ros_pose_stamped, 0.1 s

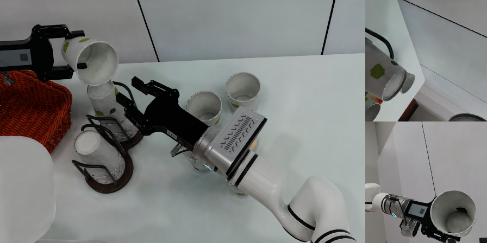R 354 -6 262, 52 83 20, 85 -50 -15, 32. L 421 91 289, 31 -89 -35, 56 -12 82, 49. Camera 5 -195 806, 47 16 -87, 7 -99 -15
right_pose: {position: {x: 0.3539, y: -0.0057, z: 0.2621}, orientation: {x: -0.576, y: -0.263, z: -0.649, w: 0.423}}
right_gripper: {position: 0.0324}
left_pose: {position: {x: 0.4212, y: 0.0907, z: 0.2889}, orientation: {x: 0.748, y: 0.336, z: -0.050, w: 0.570}}
left_gripper: {position: 0.0494}

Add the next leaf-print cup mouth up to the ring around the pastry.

right_pose: {position: {x: 0.3728, y: -0.0130, z: 0.2929}, orientation: {x: -0.553, y: -0.237, z: -0.666, w: 0.441}}
right_gripper: {position: 0.0334}
left_pose: {position: {x: 0.4217, y: 0.0904, z: 0.2893}, orientation: {x: 0.700, y: 0.427, z: -0.122, w: 0.560}}
left_gripper: {position: 0.0057}
